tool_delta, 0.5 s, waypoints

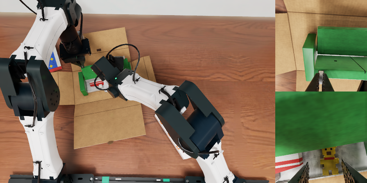R -88 708 350, -10 85 52, 99 3 14, 41. L -215 634 381, 4 99 -11, 97 -1 23, 5. Camera 750, -1 92 39, 100 1 0

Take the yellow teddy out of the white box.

R500505516497500499499 L500500500500500500495
